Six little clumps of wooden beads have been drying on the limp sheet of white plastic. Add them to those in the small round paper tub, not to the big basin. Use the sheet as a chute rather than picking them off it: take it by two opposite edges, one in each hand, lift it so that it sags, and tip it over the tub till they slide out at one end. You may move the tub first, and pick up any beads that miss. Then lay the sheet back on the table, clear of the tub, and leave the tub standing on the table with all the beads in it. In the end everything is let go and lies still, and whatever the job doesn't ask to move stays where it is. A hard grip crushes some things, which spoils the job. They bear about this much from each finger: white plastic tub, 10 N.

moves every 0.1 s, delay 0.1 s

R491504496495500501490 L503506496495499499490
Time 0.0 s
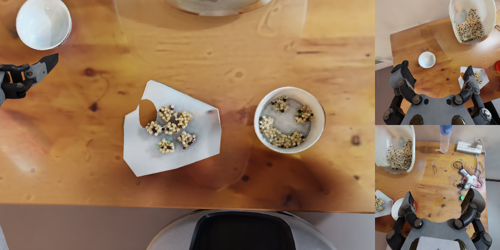C582 R562661289491559580599501511121e570655166 L417655292523559577595503470121e427650177

R481509492491499502490 L506513493491497498491
R468511490487498503477 L511516491488496497480
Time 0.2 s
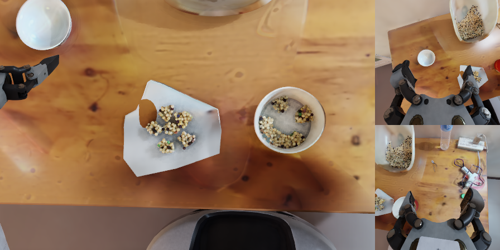C582 R560663288490563577599502511115e569655167 L417657291522563575596501471115e427650177

R462514487483498503482 L512519489486496497485e487498500
R458514487482497504473 L513519489485496497478e480496500
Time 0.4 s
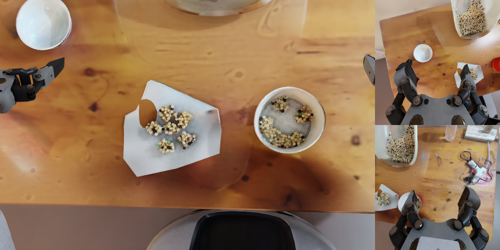C582 R554666285488571569599506511102e567655171 L419661289521569569597496475104e427650178

R458514487482497504482 L511522486484497498485
R456515486482498504472e562483545 L512522487484497497478
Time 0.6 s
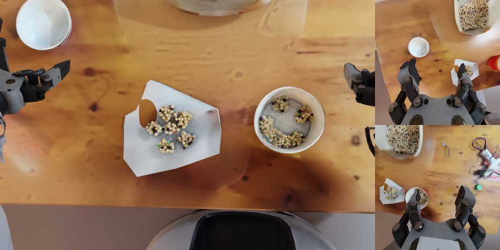C582 R546669282484579559599511511086e567655176 L421665286520576562597491479090e424650178

R455517485483497502481 L512520489484496497485e469491503
R463522482485496496476e561467555 L512522488484496498477e450485499
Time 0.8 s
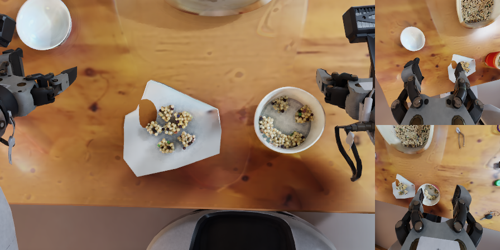C582 R534672279478585548598520510069e576652185 L424669284521582553598486484077e421649179

R462522484488497496485e520478543 L510526483484497499484
R453518484493498499483 L517532477487498499476
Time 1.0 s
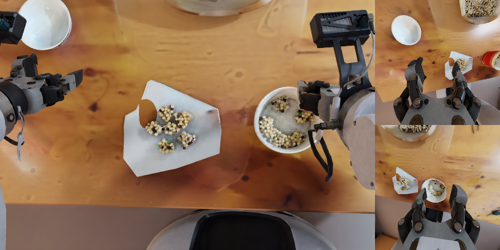C582 R526676275479590539598519510055e587647194 L426673281521587545598483489063e412646180

R449517482496498500490 L521536474489499499484e487494487
R445516479497498501488 L526538471493499499481e489494477
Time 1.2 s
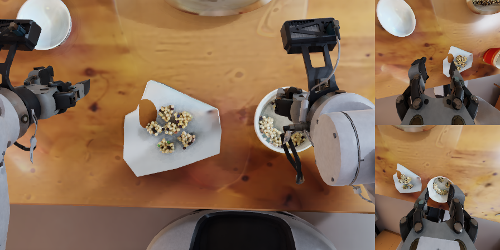C582 R517680272479591535598519510045e584646199 L430680277521590538598481492049e409645178

R445516479498499501492 L523538469497500501488
R445518479500499501490 L524541470498501500488
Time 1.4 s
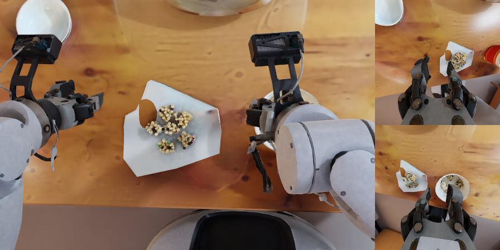C582 R507684269479592533598519510038e578648200 L434687272520591535598481494038e407644174

R445520479500499501493 L523543473498501499493e503498475
R457534482499499500494 L516541480e500497483
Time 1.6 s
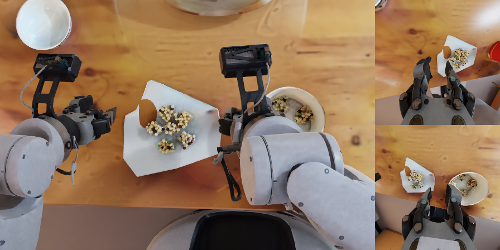C582 R499686267478592534598519510034e573649200 L438692268520592535598481493032e408644170

R468545486 L510538484
R482547489e471512467 L504522491
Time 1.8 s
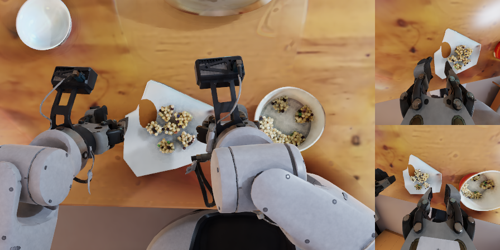C582 R489694264478591535598519511029e565651197 L441702263521592534598480493029e408644166

R489540491e474510468 L502509495
R495523494497501501500
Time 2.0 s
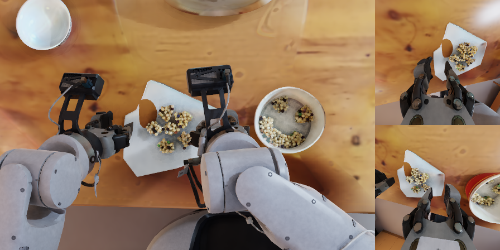C582 R486703263478591534598519512028e560653192 L442706262521592533598480493029e409644165

R498508495
hold
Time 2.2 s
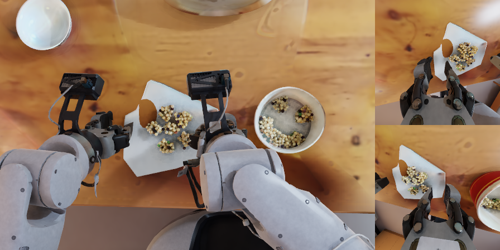C582 R485707261478592533598519511028e558654189 L442706262521592533598480493029e409644165

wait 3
R500505500 L500505500
R502511500 L499510500
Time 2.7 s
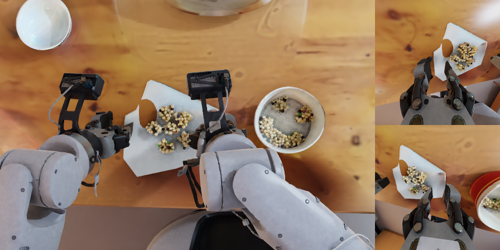C582 R485706261478592532597520511028e557654189 L442706262521592533598480493029e409644165

R503516500 L499513500
R503516499e492502486 L499514500
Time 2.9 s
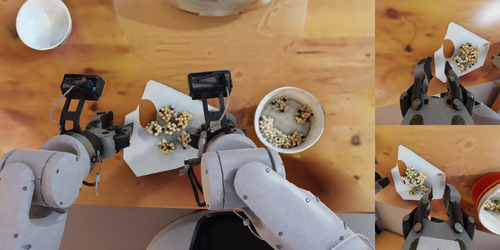C582 R485709262478592533597520511028e557654188 L442709262521592533598480493029e409644165

R503516499e490502485 L500513501
R502516498 L500512501
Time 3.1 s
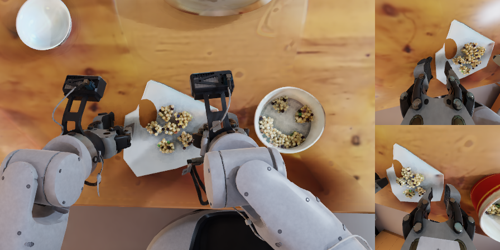C582 R486712262478592533597519511028e556654186 L441712262521592533598480493029e410644165

R502510499500501500471 L500507501501500500471
R501504499500501500471 L500502501500500500471
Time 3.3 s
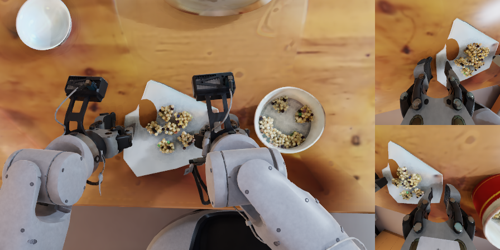C582 R486714262478592533597520511023e555655184 L441714262521592533598480493023e410645165

R500501500500500500483 L500500500500500500484
R500500500500500500493 L501500500500500500493
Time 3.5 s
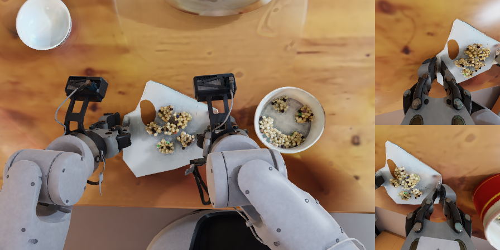C582 R486715261478592533598520510008e554655184 L441714262521592534598480493008e410645165

R500500500500500500493 L501500500500500500493
R500500500500500500493 L501500500500500500493
R499493501 L501494500
R499486500 L502488500
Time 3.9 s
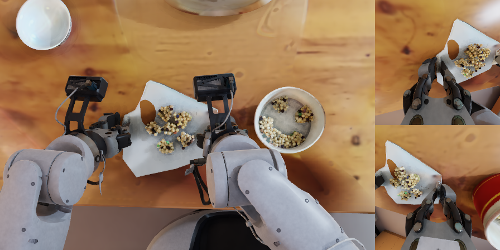C582 R486715261478592532598520510008e554655184 L441714262521592534598480493008e410645165

R497482501 L503483500
R497482501 L502483500
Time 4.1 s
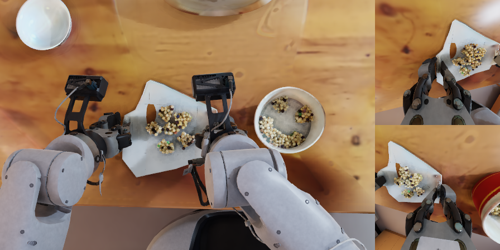C582 R486711261478592532597520510008e555655185 L442711262521592533598480493008e410645165

R499489501e495500497 L500489501
R500496502e495500495 L499496501
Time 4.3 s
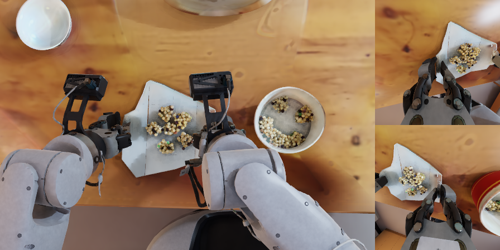C582 R485708261478592532598520510008e554655185 L443708262521592534598480493008e410644165

hold
hold
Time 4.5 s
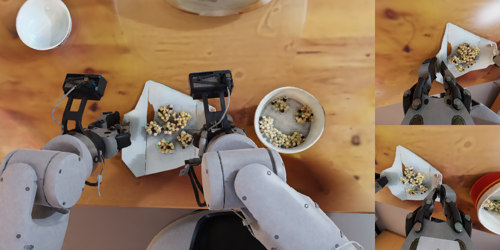C582 R485708262478592533597520510008e553655184 L443708262521592534598480493008e410644165

hold
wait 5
R496490500500499502493 L504491500500501498493
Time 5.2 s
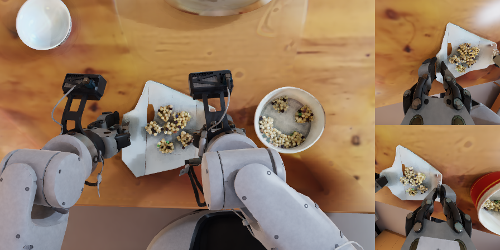C582 R485708262478592533597520510008e553655184 L443708262521592534598480493008e409644165

R491481500500498505493 L508482500500502495493
R488475501500498508493 L510477501501503493493
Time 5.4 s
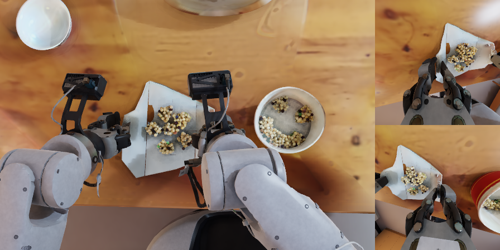C582 R484706261476592532597521511008e553655184 L444705262523592533597478492008e409644165

R488476501500497509493 L511477501501503492493
R492474501500497509493 L511476501500503492493
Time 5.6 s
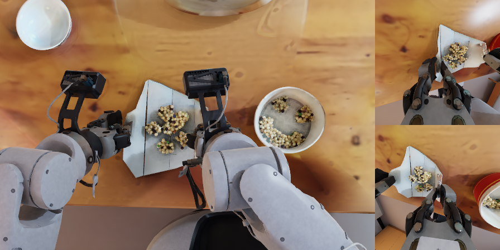C582 R482701261470590531595527513008e553655184 L446701262529590533596473490008e409644165

R497473501500498508493 L510475501500503492493e487495505
R509466504500500505493 L514467506501503496493e484494513
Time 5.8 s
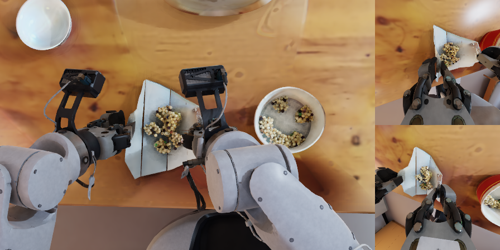C582 R480696261464588530593533515008e554655184 L449696261535588531594467488008e408644165

R518461505500502502493 L517461508
R524457509502503500493 L525457510502503499493
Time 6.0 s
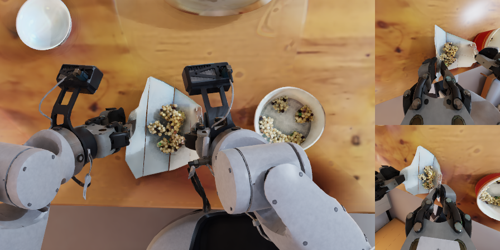C582 R482690261462588529592536515008e556655185 L451689262537588531593465488008e405643168

R526458510502503500493 L526459511502503500493e487495531
R533465511502503500493 L533466513502504500493e487494537
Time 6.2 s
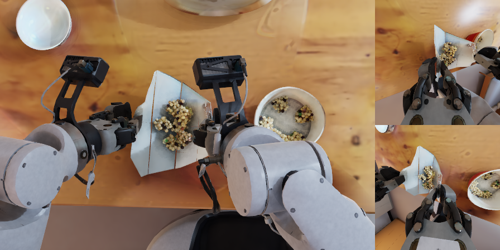C582 R487682262462587530593536513008e559654188 L456681264538587530592464486008e404642173

R539472512503503499493 L537473514502506501493
R548484514504504497493 L543483514502506500493
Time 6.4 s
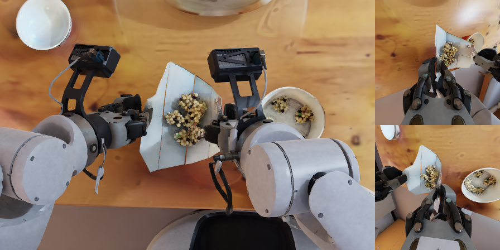C582 R492675263462587531592537511008e567652193 L463675266539587530592465484008e402642180

R549490513504505498493 L546489516503505499493
R548495511503505499493 L548494515503505499493e509497537
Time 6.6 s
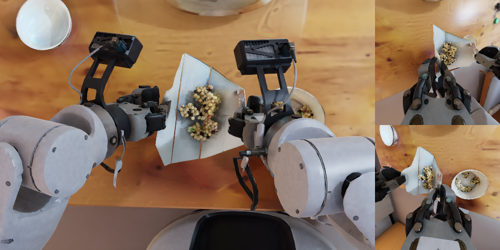C582 R501672266464587535593535509008e576650195 L471672269540587530592465480008e405642187

R547497510502505500493 L548496515503505500493e507493539
R546498510504505499493 L543497515504506501493
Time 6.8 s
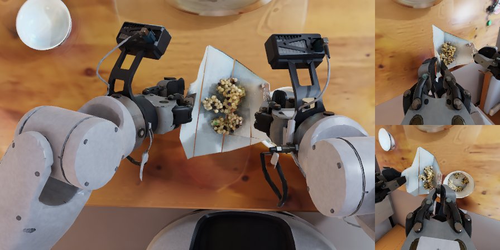C582 R511671268465586537593535507008e582649193 L481671271541586531591464477008e408642194

R545498510505505499493e531492483 L544497514505505499493
R541498507507504499493e531491481 L542497513507504498493
